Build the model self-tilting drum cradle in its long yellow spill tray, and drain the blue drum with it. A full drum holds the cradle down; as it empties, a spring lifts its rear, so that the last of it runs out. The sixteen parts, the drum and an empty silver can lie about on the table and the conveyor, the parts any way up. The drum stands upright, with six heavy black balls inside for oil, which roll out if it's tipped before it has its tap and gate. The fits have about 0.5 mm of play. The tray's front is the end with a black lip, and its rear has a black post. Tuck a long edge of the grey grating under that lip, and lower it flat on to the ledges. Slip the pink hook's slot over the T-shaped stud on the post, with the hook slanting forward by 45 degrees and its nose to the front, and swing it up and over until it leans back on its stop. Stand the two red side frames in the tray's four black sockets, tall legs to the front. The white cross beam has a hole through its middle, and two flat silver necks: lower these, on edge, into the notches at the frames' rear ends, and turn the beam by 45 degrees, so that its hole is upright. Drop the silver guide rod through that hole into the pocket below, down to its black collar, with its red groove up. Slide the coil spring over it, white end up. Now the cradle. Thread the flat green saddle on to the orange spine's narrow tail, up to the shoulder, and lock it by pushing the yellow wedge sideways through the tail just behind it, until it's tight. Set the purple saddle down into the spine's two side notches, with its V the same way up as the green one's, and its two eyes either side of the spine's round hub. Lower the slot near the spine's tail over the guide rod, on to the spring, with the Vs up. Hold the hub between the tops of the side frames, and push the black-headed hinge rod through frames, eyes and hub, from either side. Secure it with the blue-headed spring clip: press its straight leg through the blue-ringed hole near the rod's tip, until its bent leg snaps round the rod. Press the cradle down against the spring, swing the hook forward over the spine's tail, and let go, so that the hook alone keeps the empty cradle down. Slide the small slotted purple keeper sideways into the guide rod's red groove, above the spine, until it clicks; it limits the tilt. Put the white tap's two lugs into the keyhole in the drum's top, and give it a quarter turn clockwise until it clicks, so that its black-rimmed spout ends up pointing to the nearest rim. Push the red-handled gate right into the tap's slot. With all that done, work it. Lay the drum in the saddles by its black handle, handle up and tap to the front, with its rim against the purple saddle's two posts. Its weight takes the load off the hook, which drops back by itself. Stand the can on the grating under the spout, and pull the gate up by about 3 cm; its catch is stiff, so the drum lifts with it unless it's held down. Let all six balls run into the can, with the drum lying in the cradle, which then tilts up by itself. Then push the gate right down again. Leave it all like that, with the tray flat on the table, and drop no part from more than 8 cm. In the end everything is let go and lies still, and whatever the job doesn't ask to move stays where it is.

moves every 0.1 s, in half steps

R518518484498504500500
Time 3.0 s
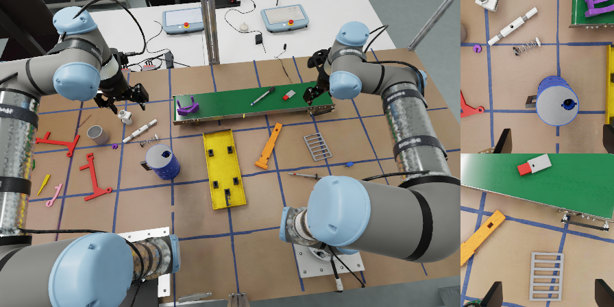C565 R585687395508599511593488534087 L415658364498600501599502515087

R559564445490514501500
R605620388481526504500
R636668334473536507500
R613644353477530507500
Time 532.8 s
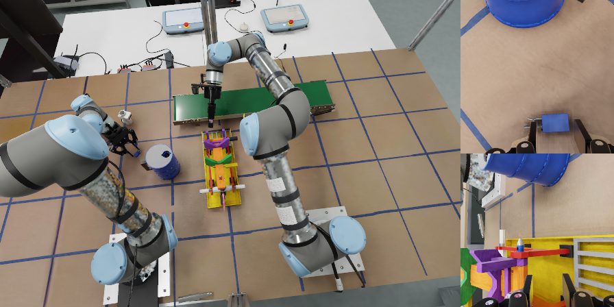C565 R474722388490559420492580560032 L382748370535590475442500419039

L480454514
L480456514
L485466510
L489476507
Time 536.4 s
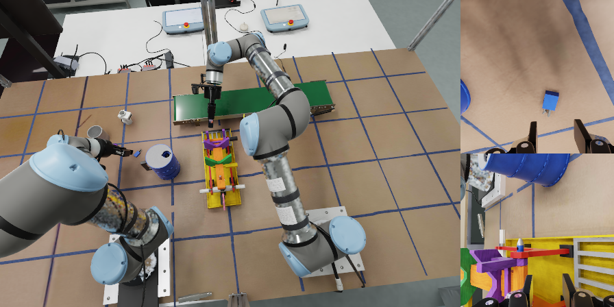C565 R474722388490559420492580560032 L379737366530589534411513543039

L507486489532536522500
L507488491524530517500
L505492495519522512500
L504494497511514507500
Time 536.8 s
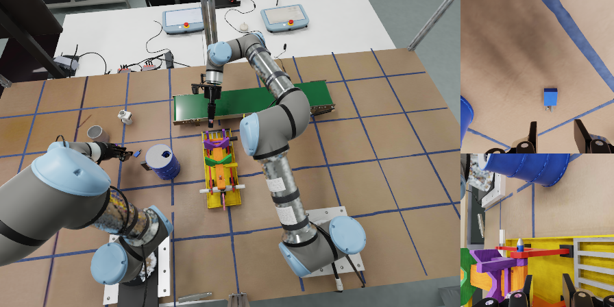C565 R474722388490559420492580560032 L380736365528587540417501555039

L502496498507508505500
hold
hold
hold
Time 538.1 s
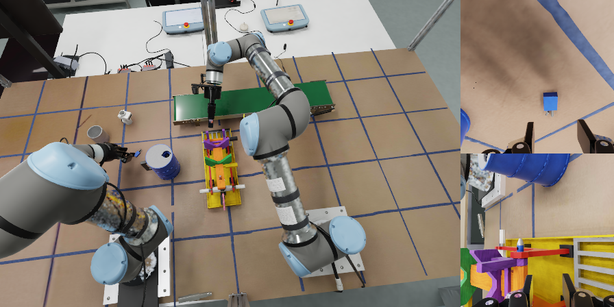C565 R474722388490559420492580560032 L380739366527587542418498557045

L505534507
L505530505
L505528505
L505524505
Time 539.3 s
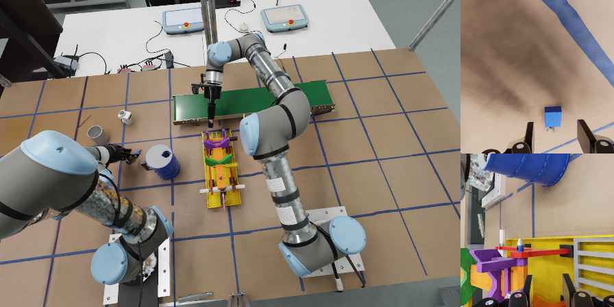C565 R474722388490559420492580560032 L382746368527586542418498557045

L504510502
L504510502
L504508502
L502508502
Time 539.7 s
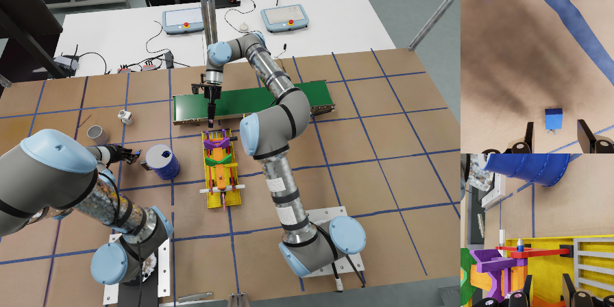C565 R474722388490559420492580560032 L382747368527586542418498557045

L502508502
L502510502
L502510502
L501510504
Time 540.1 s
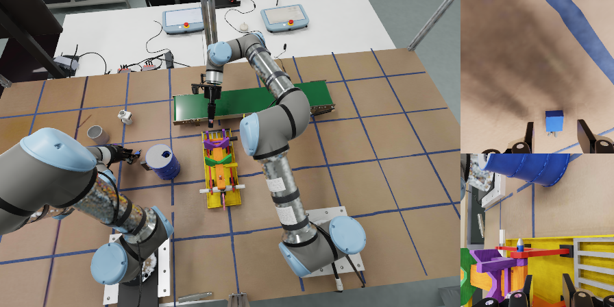C565 R474722388490559420492580560032 L382748369527586542418498557045

L503510504
L503508504
L501506504
L502504502
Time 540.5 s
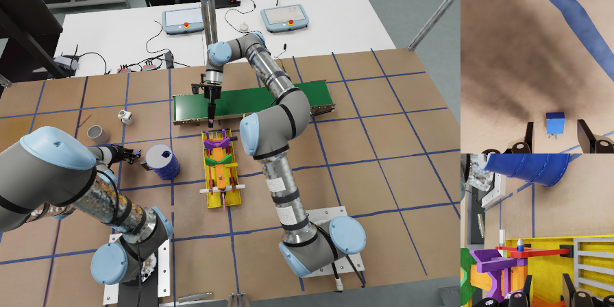C565 R474722388490559420492580560032 L383749369527586542418498557045

L500504502
hold
hold
hold
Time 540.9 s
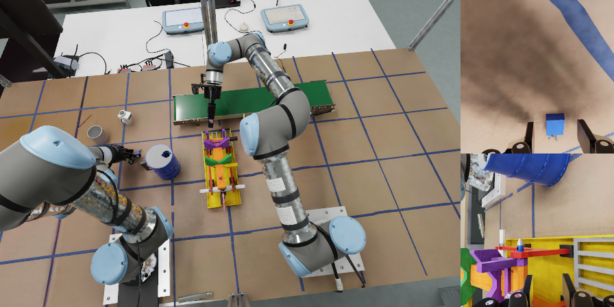C565 R474722388490559420492580560032 L383750369527587542418498557045

hold
hold
L500498500500500500460
L500500500500500500460
L500500500500500500460
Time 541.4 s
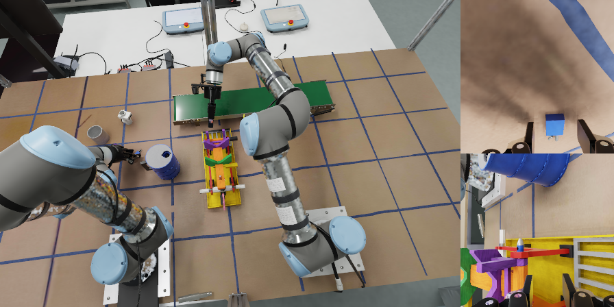C565 R474722388490559420492580560032 L383750369527587542418498557040

hold
L500498500500500500466
L500500500500500500482
L500500500500500500483
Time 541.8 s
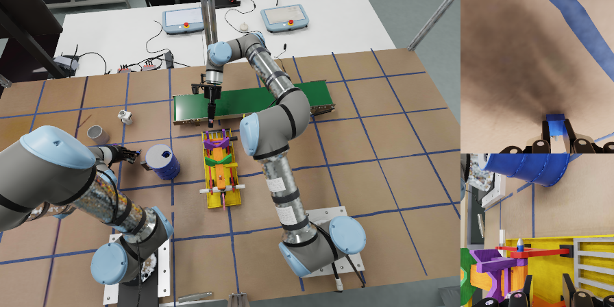C565 R474722388490559420492580560032 L383750369527587542418498557017

L500500500500500500483
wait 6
L500488500
L500476500
L500464500
L500456500
L500452500
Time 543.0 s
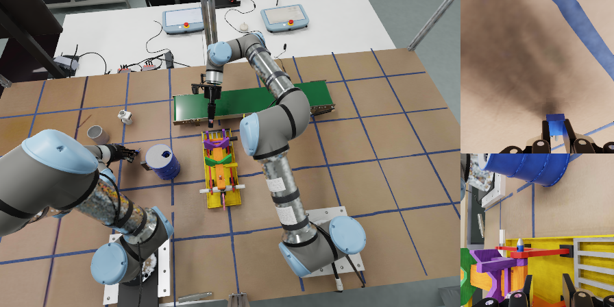C565 R474722388490559420492580560032 L383747369527587542418498557017

L500460500
L500472500
L500482500
L500492500
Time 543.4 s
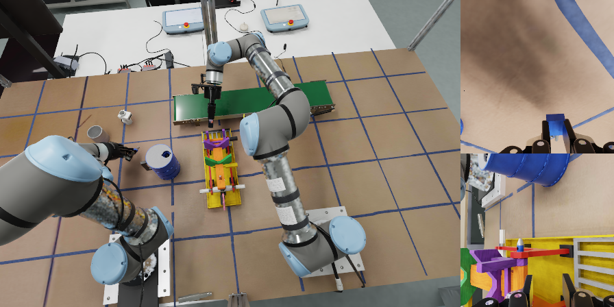C565 R474722388490559420492580560032 L383742369527587542418498557017

L500496500
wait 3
L502498500
L507494505499496496490
L515486512495490489490
L524478519492482483490
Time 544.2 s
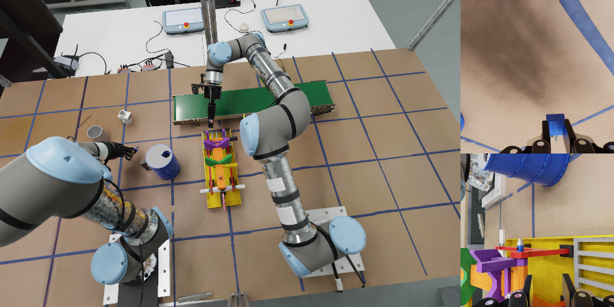C565 R474722388490559420492580560032 L383741370528586542417500555017

L533468526489476474490
L542458531486468468490
L554448537483462462490
L561438542479458457490
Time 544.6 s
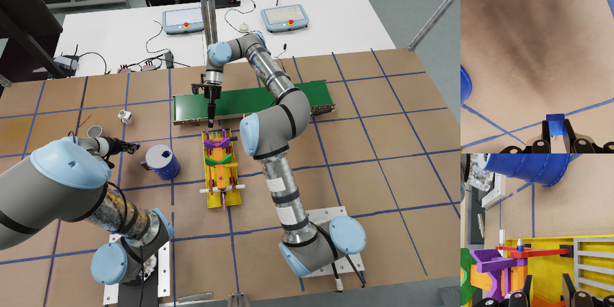C565 R474722388490559420492580560032 L388736373533585541411514544017

L571428543476454453490
L579420544470450450490
L585412543466448447490
L590408539462448447490
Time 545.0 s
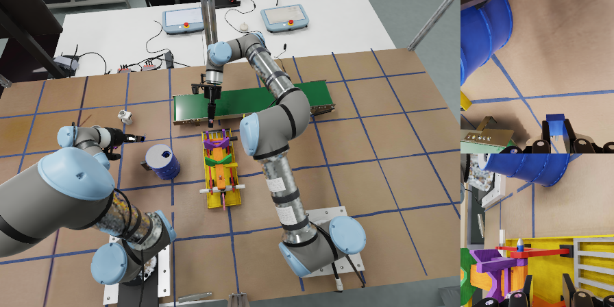C565 R474722388490559420492580560032 L397727379542582539410536523017

L594404536460448447490
L595400532458448448490
L596400526456450448490
L594402522456452452490
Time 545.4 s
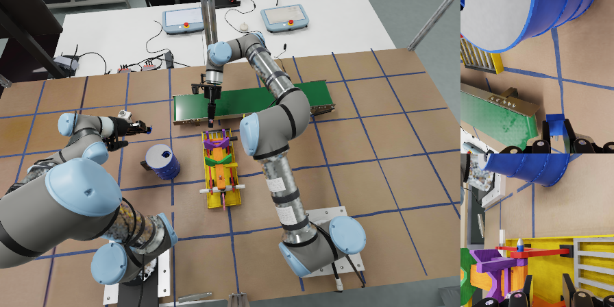C565 R474722388490559420492580560032 L408716383552578535418557496017

L591406517457456454490
L585410513459460459490
L578418508462466463490
L566430506467470470490
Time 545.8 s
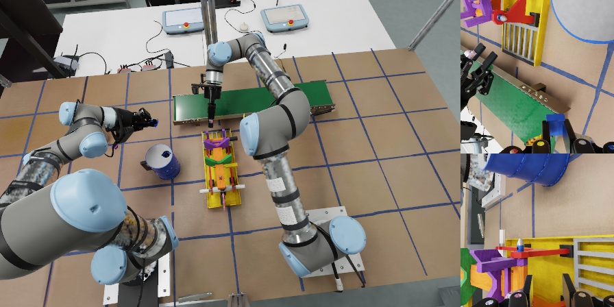C565 R474722388490559420492580560032 L418705384560574532432567472017

L554442503473476476490
L538458501480484483490
L524474501487490488490
L514484500493494493490
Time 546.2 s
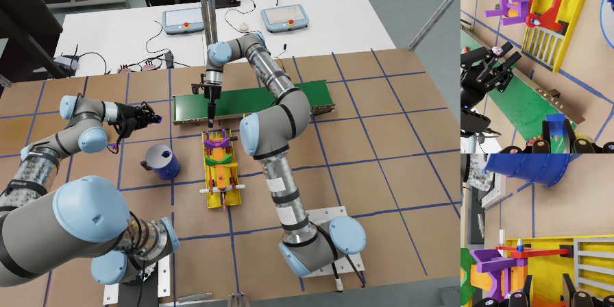C565 R474722388490559420492580560032 L424699384563572530440569460017

L508492501
L504496500
hold
hold
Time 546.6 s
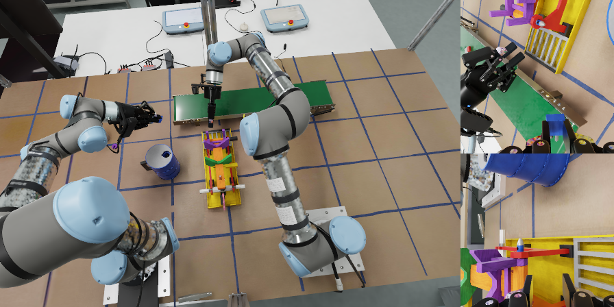C565 R474722388490559420492580560032 L424699384564571530441570459017

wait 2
L502502500
L510504499495496495490
L525508497487490490490
L541512493478484483490
L558520489469478476490
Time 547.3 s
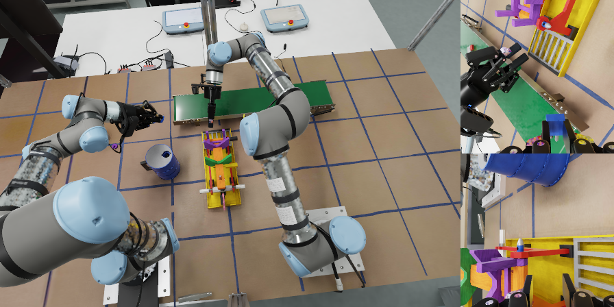C565 R474722388490559420492580560032 L427699384565570529445570454017

L573524483459472471490
L585526478452466466490
L596528474444462463490
L602530470438460462490
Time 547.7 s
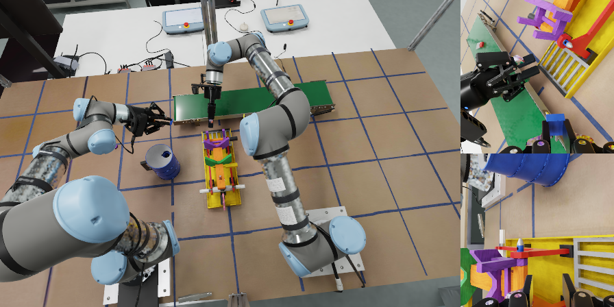C565 R474722388490559420492580560032 L436701382571566525462566435017

L607530467433460459490
L610530461428460461490
L610530459426460461490
L608528457426462463490
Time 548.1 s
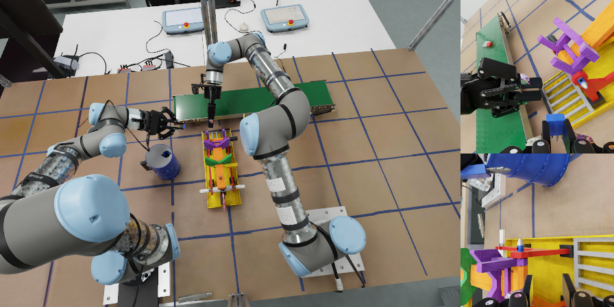C565 R474722388490559420492580560032 L448704379577561521482551416017

L602526456426464467490
L594524455429466469490
L584520458435470474490
L573518461442476477490
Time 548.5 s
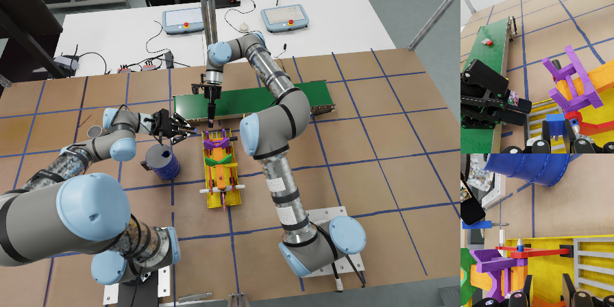C565 R474722388490559420492580560032 L460707374582555515501525403017

L559514467454480482490
L543512475465486488490
L528508483477492491490
L515506490487494494490
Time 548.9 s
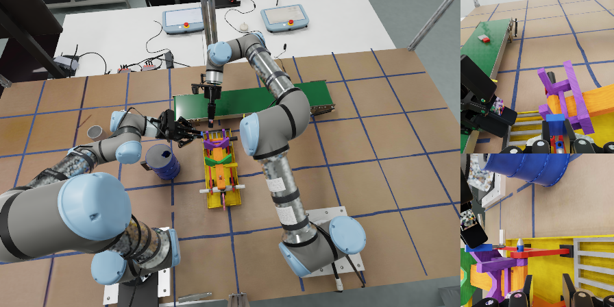C565 R474722388490559420492580560032 L467708370585551512510506401017

L509504495492498497490
L504504497
L502504498
hold
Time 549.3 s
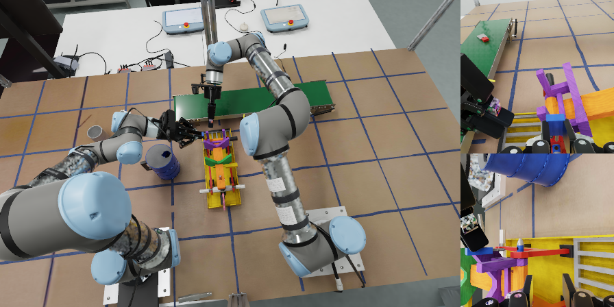C565 R474722388490559420492580560032 L468709370585551511511504401017

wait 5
L498502500
L498504500
L498506502
L498508502
L498510502
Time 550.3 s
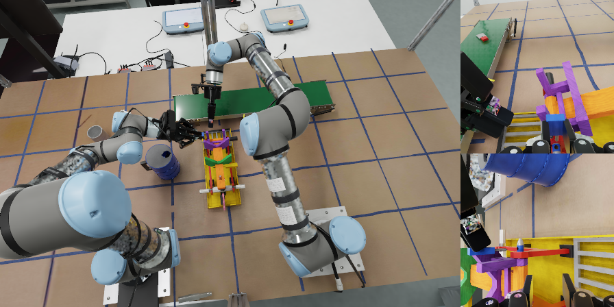C565 R474722388490559420492580560032 L468709370585551511511504401017

L500510500498500500490
L500508500
L500508500
L500508500
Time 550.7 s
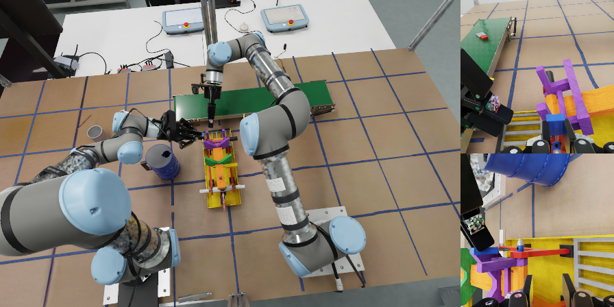C565 R474722388490559420492580560032 L468711370586551511511503401017

L500508500498500500490
L500508500
L500510500
L500510500498502500490
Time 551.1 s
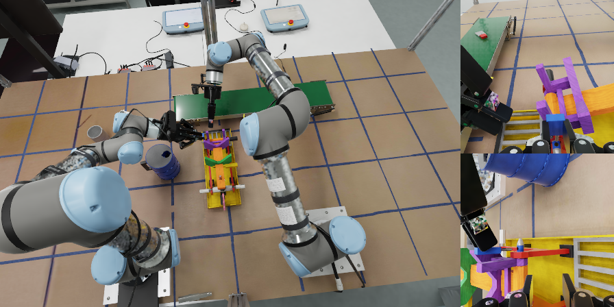C565 R474722388490559420492580560032 L468712370586551510511502401017

L500510500
L500508500
L500506500
hold
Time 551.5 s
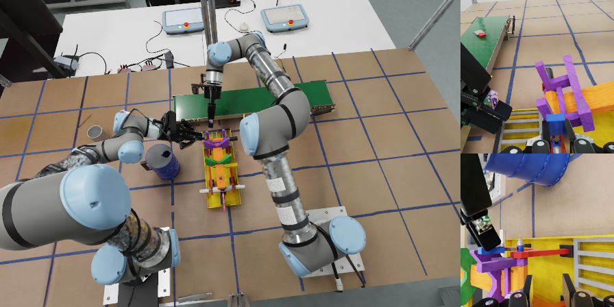C565 R474722388490559420492580560032 L468712370586551509510502401017

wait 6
L500502500
L500504500
L500506500
L500508500
L500510500
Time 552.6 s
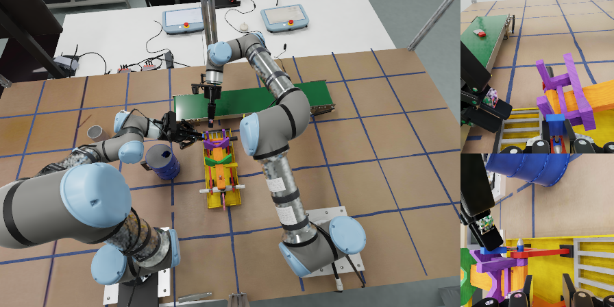C565 R474722388490559420492580560032 L468713370586551509510502400017

L500510498
L500510498
L500510498
L500510498
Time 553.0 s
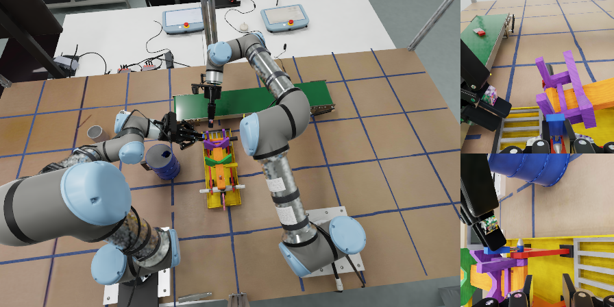C565 R474722388490559420492580560032 L468714370586551509510502400017

L498508500
L498506500
L496504500
L494504499
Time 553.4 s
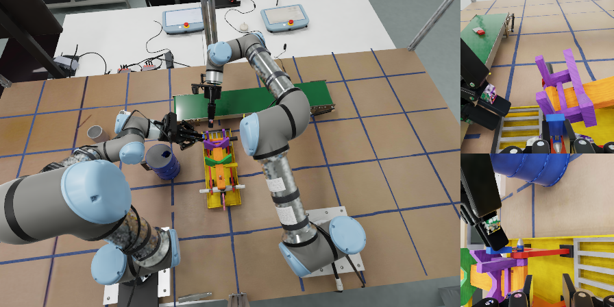C565 R474722388490559420492580560032 L468715370586551509510502400017

L492502499
L492502497
L494502497
L496502500
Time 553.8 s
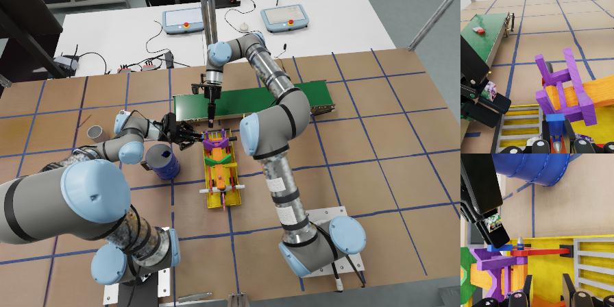C565 R474722388490559420492580560032 L467715370586551509510502400017

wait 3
L498500500
L496500500
L496502500
L496502500
L496504500
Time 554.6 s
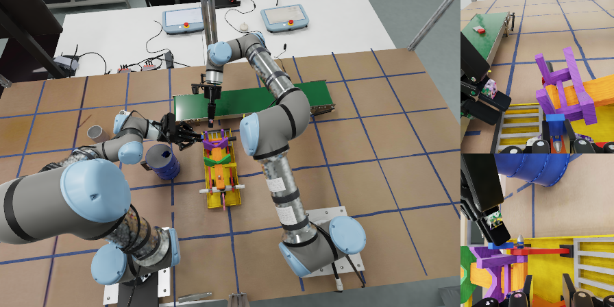C565 R474722388490559420492580560032 L466715370586551509510502400017

L498506500
L498506500
L500506500
L500508500
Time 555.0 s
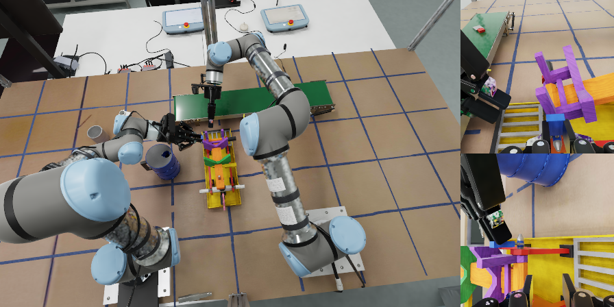C565 R474722388490559420492580560032 L466716370586551509510502400017

L500506500
L500506500
L500508500
L500506500
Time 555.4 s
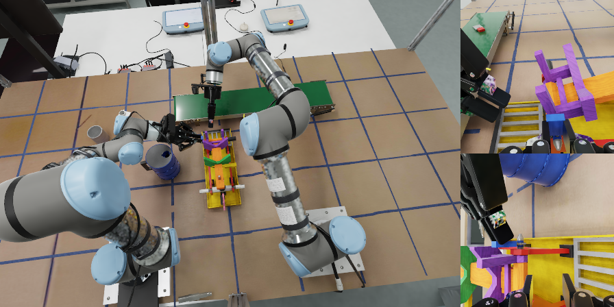C565 R474722388490559420492580560032 L466717370586551509510502400017

L500508500
L502508500
L502506500
L502506500
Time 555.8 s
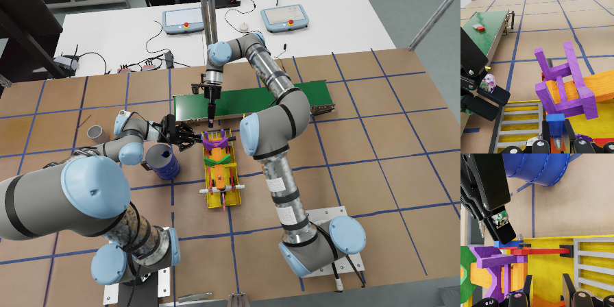C565 R474722388490559420492580560032 L466717370586551509510502400017

L502508500
L502506500
L502506500
L502504500
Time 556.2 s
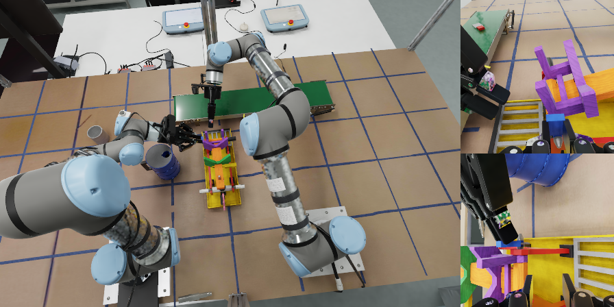C565 R474722388490559420492580560032 L466718370586551509510502401017

L500502500
hold
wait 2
L502502498498500500515
L502502498498500500515
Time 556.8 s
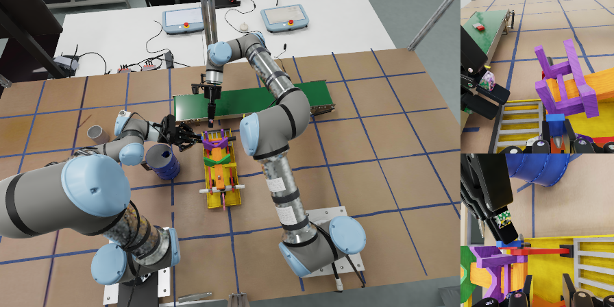C565 R474722388490559420492580560032 L466718370586551509510502401017

L502502498498500500515
L502502500498500500515
L502500500500500500512
hold
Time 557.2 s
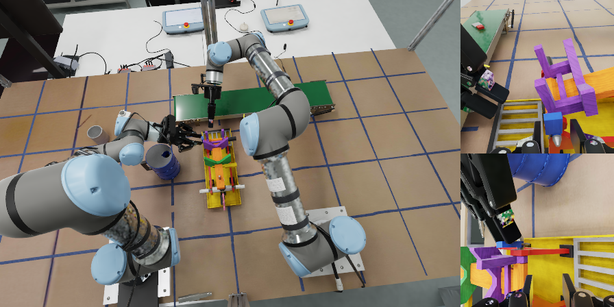C565 R474722388490559420492580560032 L466718370586551509510501401032

hold
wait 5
L488494499
L478488497
L468482496
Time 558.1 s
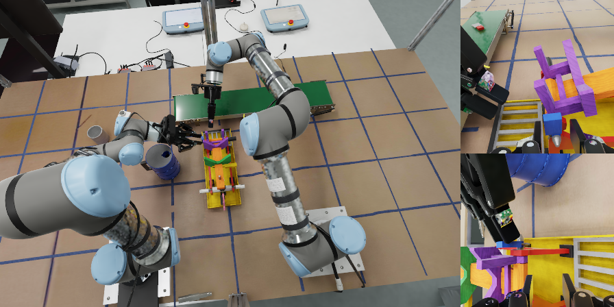C565 R474722388490559420492580560032 L465718369586550509510501400031

L460478497
L458476497
L456476497
L466482498
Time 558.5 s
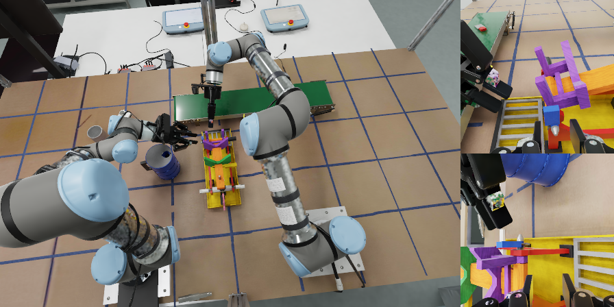C565 R474722388490559420492580560032 L461715369586550509510501400031

L476488499
L486492498
L492496499
L496498500
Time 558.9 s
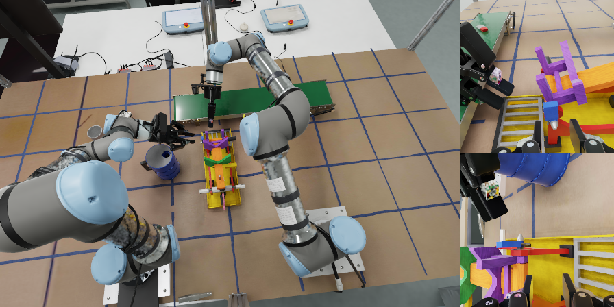C565 R474722388490559420492580560032 L458714369586550509510501400031

hold
hold
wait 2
L515472492498502504500
L543404465491508511500
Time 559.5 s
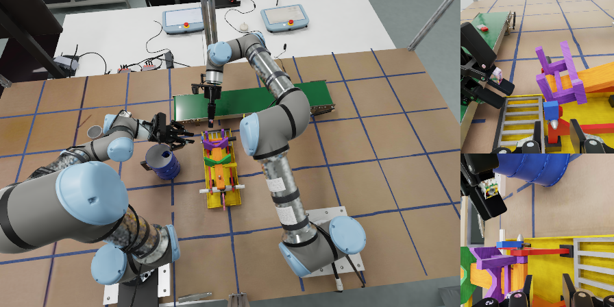C565 R474722388490559420492580560032 L458713369586551509510501400031

L571334432486512516500
L577316417486512518500
L561350427488510515500
L541400447493506511500
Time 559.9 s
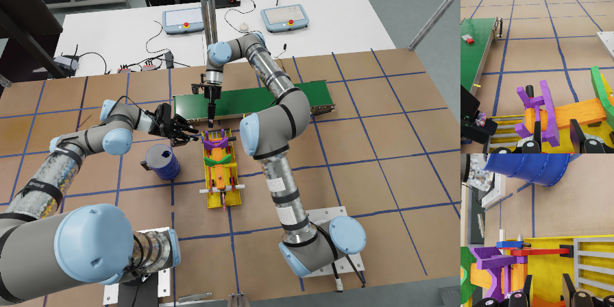C565 R474722388490559420492580560032 L466694361582557502505496400031

L522444467495504505500
L512472483
L505488491
L502494496
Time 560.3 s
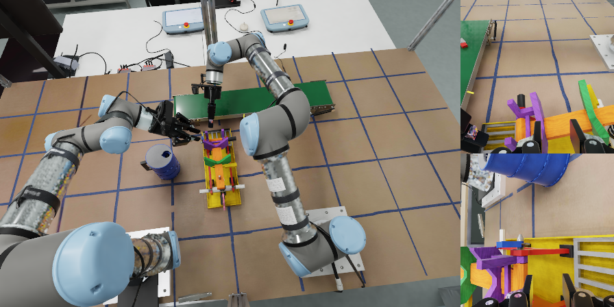C565 R474722388490559420492580560032 L468689358581558500504495400031

hold
hold
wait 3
L509502489500502504500
L536504456495506511500
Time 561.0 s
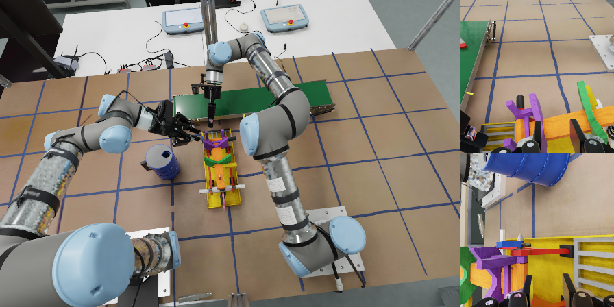C565 R474722388490559420492580560032 L469689358581559500504495400031

L568506408487510523500
L599508353483514536500
L615508309482514548500
L614508278485512557500
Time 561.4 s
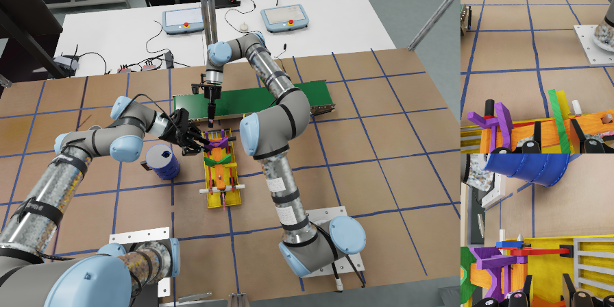C565 R474722388490559420492580560032 L479689343572569492499489401031

L601506269491508559500
L580502280499502556500
L556500309504498547500
L534498355506496535500
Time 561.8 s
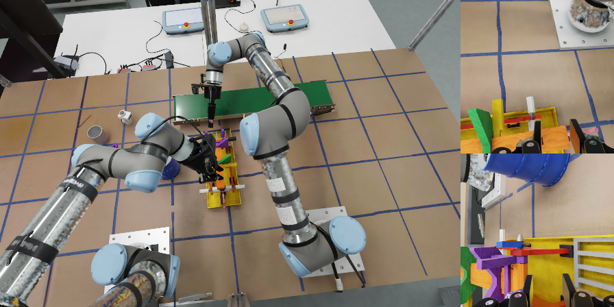C565 R474722388490559420492580560032 L490690317554583488500486401031

L518498405505496523500
L509498445504498513500
L504500470501498506500
L502500486
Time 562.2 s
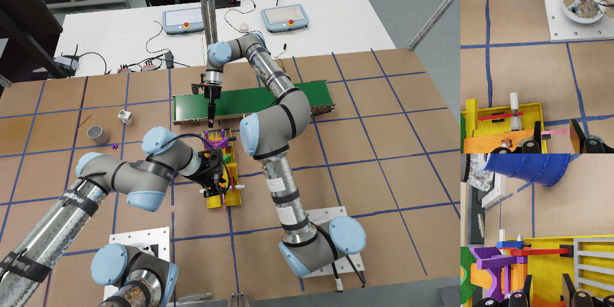C565 R474722388490559420492580560032 L492689308548587491502488401031

L501502492
L500502496
hold
hold
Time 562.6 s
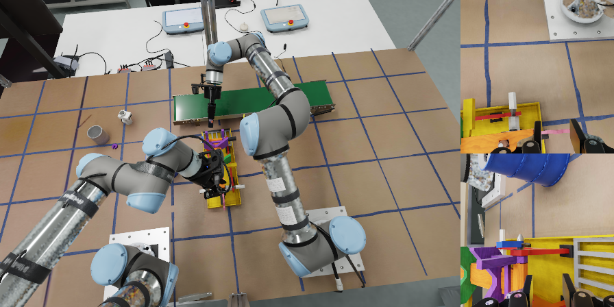C565 R474722388490559420492580560032 L492689307548587491502488401031

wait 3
L501510492502500502500
L506540468505498509500
L508578436508496515500
L508612406514492520500
